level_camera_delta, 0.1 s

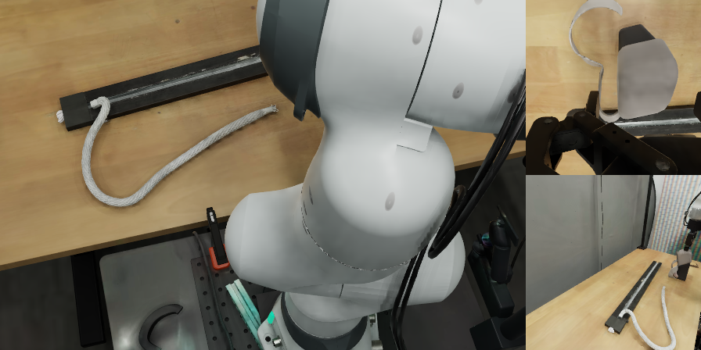R 194 861 661, 2 100 4, -98 3 -22, 88. Camera 1057, 0 90 44, 100 0 0

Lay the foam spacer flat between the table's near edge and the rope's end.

R451446483498473496500
